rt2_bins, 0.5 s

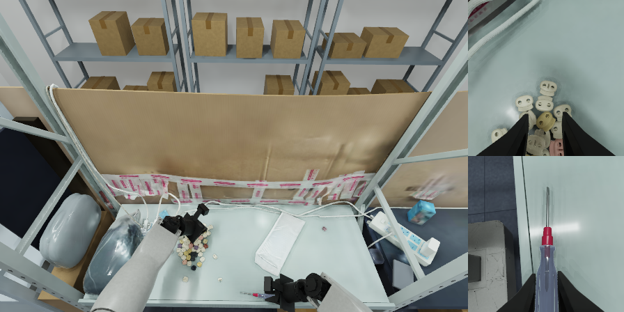R 386 -67 16, 8 63 -77, 99 -13 -1, 19. L 633 186 43, 42 -46 -78, -74 -68 1, 28. Base. Camera 161 62 944, 71 -1 -71, 0 -100 1

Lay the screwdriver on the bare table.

0 129 128 128 128 127 128 220 130 125 124 128 128 128 174 128 128 128
